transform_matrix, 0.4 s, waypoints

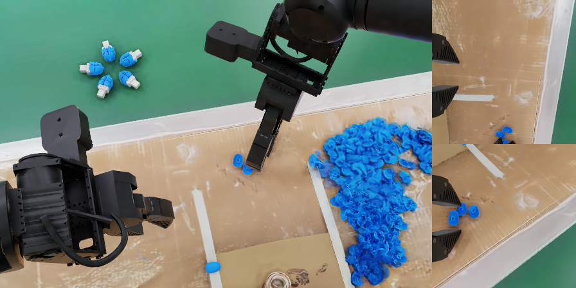R 400 -90 20, -34 25 -91, 73 -54 -42, 36. L 310 97 90, 3 -25 -97, 3 -97 25, 33. Camera 151 31 768, 35 -7 -93, -19 -98 0
right matrix: 0.597 0.728 -0.337 0.400 0.802 -0.544 0.246 -0.090 -0.005 -0.417 -0.909 0.020; gripper: 0.036
left matrix: 0.999 0.028 0.026 0.310 0.034 -0.967 -0.253 0.097 0.019 0.254 -0.967 0.090; gripper: 0.033

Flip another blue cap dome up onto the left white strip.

right matrix: 0.596 0.728 -0.338 0.400 0.803 -0.544 0.245 -0.090 -0.006 -0.417 -0.909 0.020; gripper: 0.037
left matrix: 0.999 0.035 0.037 0.319 0.044 -0.961 -0.274 0.105 0.026 0.275 -0.961 0.093
